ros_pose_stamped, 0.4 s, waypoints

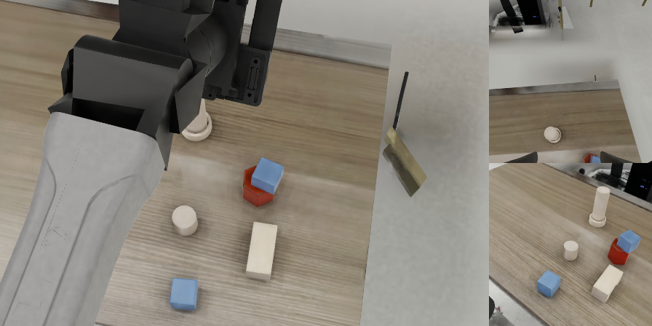R 332 -27 236, 72 -6 -69, -7 -100 1, 74. Camera -18 -127 827, 39 8 -92, 19 -98 0
pose: {position: {x: 0.3316, y: -0.0271, z: 0.2361}, orientation: {x: 0.918, y: -0.032, z: 0.395, w: 0.019}}
gripper: {position: 0.0740}

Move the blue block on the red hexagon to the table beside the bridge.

pose: {position: {x: 0.2956, y: -0.0846, z: 0.1157}, orientation: {x: 0.970, y: -0.109, z: 0.214, w: 0.025}}
gripper: {position: 0.0691}
